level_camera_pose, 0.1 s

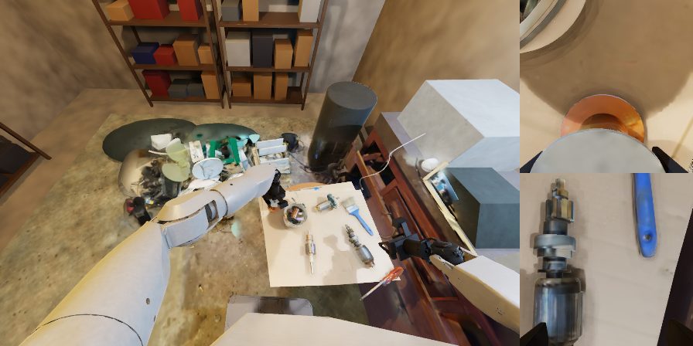R 521 765 198, -16 89 43, 94 1 33, 67. L 75 862 417, 10 97 -22, -89 -1 -45, 58. Base. Camera 907, 0 82 58, 100 0 0
R630691299484589543594501533067 L519716354510597478411499455058 B500500500

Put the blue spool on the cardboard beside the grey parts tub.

R630691300484589543594501533069 L519716354510597478411499455018
